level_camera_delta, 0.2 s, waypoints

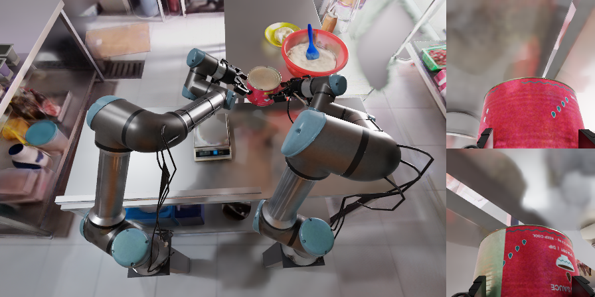R 224 864 771, -58 65 50, -65 0 -76, 88. L 106 863 804, 75 65 13, -17 1 98, 88. Camera 1056, -2 88 48, 100 2 0

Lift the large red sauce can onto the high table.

R480498542501498500500 L492495540501500499499
